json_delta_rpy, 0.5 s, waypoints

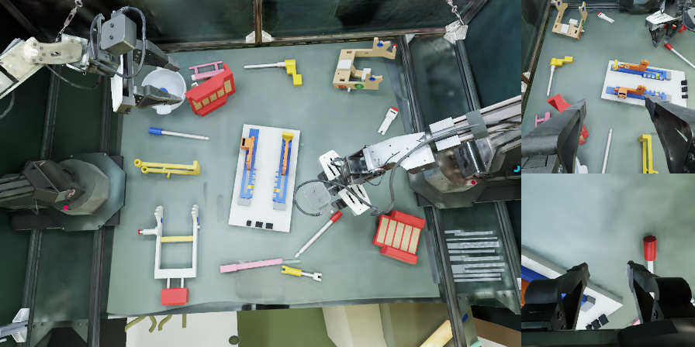R -54 -149 57, -11 25 -96, -89 -46 -2, 39. L 133 167 299, 5 -82 -57, -100 -7 1, 63. Camera -204 20 861, 26 -1 -97, -6 -100 -1

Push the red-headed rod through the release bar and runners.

{"right": {"position": {"x": -41.2, "y": -36.1, "z": -4.7}, "rotation": {"roll": -3.4, "pitch": 0.2, "yaw": 12.9}, "grip": 0.64}, "left": {"position": {"x": 0.0, "y": 0.2, "z": 0.0}}}
